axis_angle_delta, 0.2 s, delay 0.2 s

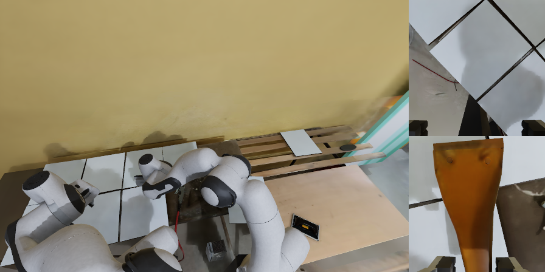R 398 296 75, -1 -2 -100, -1 -100 2, 32. L 160 521 309, 0 0 -100, 87 -49 0, 78. Camera -110 48 1088, 67 -3 -74, -1 -100 3

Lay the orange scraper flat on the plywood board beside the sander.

right position: 0.1 0.1 0.1; rotation: 0.52 0.85 -0.07 0.6; gripper: 0.0
left position: 0.0 0.0 0.0
